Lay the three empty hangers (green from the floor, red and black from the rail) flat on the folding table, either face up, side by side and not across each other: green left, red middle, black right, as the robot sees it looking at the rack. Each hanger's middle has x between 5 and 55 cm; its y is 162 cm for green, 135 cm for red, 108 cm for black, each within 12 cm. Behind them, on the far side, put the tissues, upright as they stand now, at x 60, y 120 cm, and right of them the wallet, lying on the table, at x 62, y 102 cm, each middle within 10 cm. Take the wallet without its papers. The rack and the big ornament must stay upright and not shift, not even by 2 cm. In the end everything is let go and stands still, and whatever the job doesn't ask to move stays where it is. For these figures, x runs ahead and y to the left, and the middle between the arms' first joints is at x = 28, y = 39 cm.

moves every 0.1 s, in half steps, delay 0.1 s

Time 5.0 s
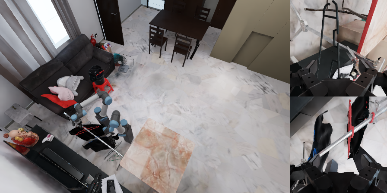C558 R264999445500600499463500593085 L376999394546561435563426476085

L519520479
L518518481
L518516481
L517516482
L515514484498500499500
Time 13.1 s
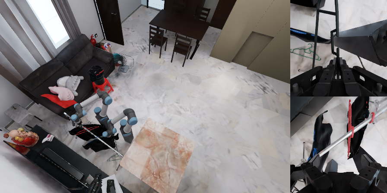C558 R264999445500600499463500593085 L370999427517595527578471555005

L476462511511478512494
L485478503505488507494
L492488501502494504494
L494494498
L495496496
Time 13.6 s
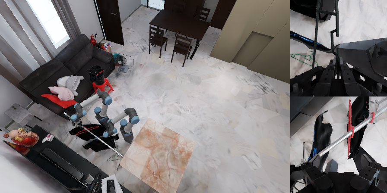C558 R264999445500600499463500593085 L366999429507594534572472563005

L495498496
L497498498
hold
hold
L511504486495494496494
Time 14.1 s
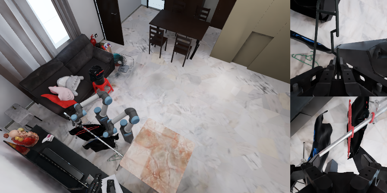C558 R264999445500600499463500593085 L366999429506594534572472564005

L544512448484480488494
L594520398469456478494
L655526350451432466494
L715524321437410454494
L686518357447424460495
L718508362442418457495
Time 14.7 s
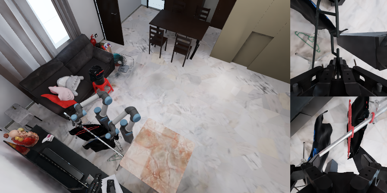C558 R264999445500600499463500593085 L381999413511598519551478583005

L730498382444418455495
L687496414456436465495
L684490430458438466495
L649490455467452474495
L606492472478466480495
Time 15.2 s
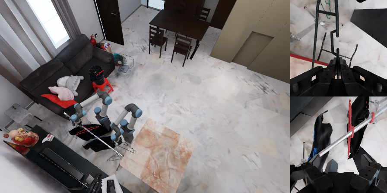C558 R264999445500600499463500593085 L410999395527596500512497599005

L570496487487478487495
L539500496493488492495
L521502499498494496495
L512502502
L507502503
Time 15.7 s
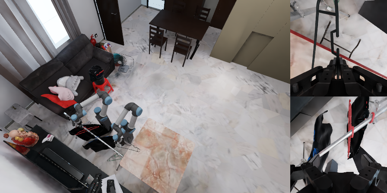C558 R264999445500600499463500593085 L420999392533594496500504600005

L505502504
L503502502
hold
hold
hold
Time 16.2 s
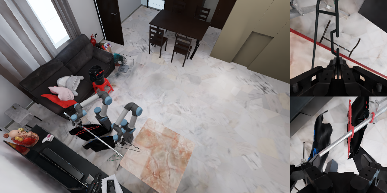C558 R264999445500600499463500593085 L421999393534594496500504600005

hold
L500502497
L506506489496494502495
L517512478492486501495
L534518463488476503495
L553526450482466503495
L574532439476456504495
L598540432471448505495
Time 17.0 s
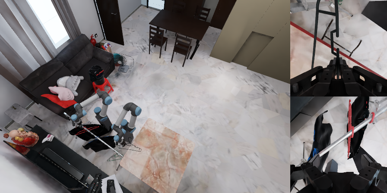C558 R264999445500600499463500593085 L425999389533594495491508599005

L623544429466440504495
L649548435463434501495
L673550446460428499495
L696552462457424496495
L713552483457420493495
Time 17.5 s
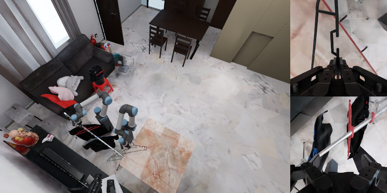C558 R264999445500600499463500593085 L443999379534593489462524589005

L726550506456418491495
L730548533458418489495
L730544558459420488495
L721540579462422487495
L706536598464426484495
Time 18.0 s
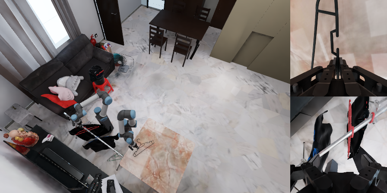C558 R264999445500600499463500593085 L476999380544589485432544559005

L687532609468432485495
L662526611471438485495
L634522607476448486495
L606516592482458488495
L575510570486470492495
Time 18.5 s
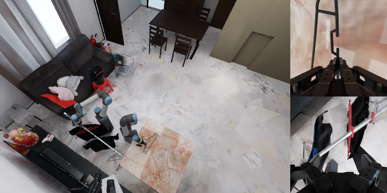C558 R264999445500600499463500593085 L503999395555583488421556525005

L547506547492480494495
L527504527495488496495
L514502514497494498495
L506502505
hold
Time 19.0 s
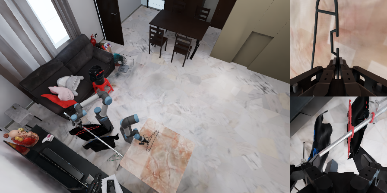C558 R264999445500600499463500593085 L511999402559580491421559514005

hold
hold
hold
L500502500
hold
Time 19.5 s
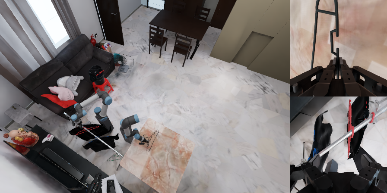C558 R264999445500600499463500593085 L511999402559580490421560514005

L500504500
L500506500
L500508500
L500508500
L500508500
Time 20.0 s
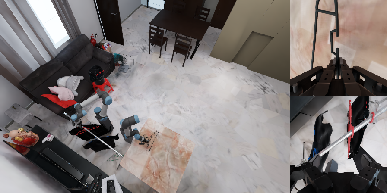C558 R264999445500600499463500593085 L511999402559580490421560514005

L500508500
L500508500
L500508500
L500508500
L500508500
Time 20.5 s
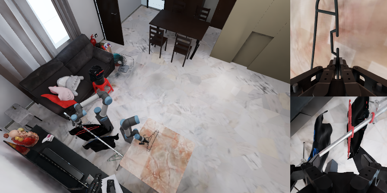C558 R264999445500600499463500593085 L511999402559580490421560513005

L500508500
L500508500
L500508500
L500508500
L500508500
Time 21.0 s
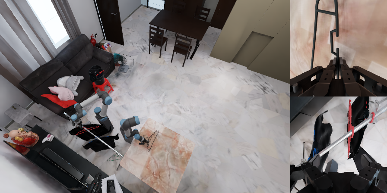C558 R264999445500600499463500593085 L511999402559580490421560513005

L498508499
L498508499
L498508499
L498508499
L498508499
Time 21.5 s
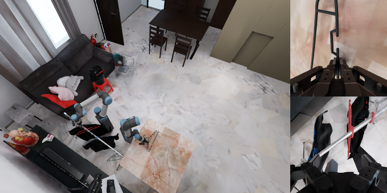C558 R264999445500600499463500593085 L511999403559580491421560513005

L498508499
L500500500
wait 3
L501488498
L501476498
L501476498
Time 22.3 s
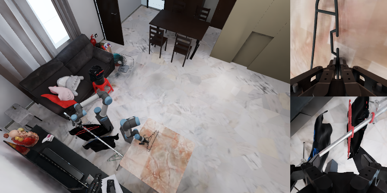C558 R264999445500600499463500593085 L511999403559580491421560514005

L500478497
L500486497
L500490497
L500494497
L500496497
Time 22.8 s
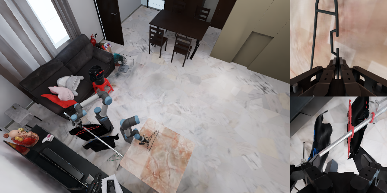C558 R264999445500600499463500593085 L511999403559580491421560514005

L500496497
hold
L500498497498500499525
L498500499498500499525
L498500499498500499525
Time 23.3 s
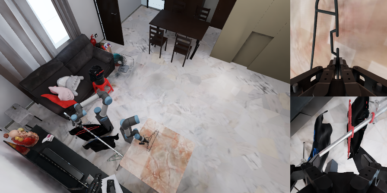C558 R264999445500600499463500593085 L511999403559580490421560514005

L500502500500500500525
L499502502500500500515
hold
hold
hold
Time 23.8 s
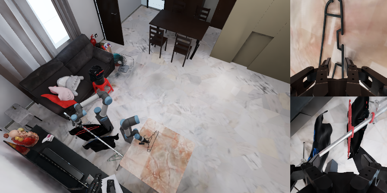C558 R264999445500600499463500593085 L511999402559580490421560513030

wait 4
L495502503503500505500
L488502506506500512500
L478498511509500520500
L470492515512500527500
L466472517510500523500
L463452517508498516500
L466420517504498508500
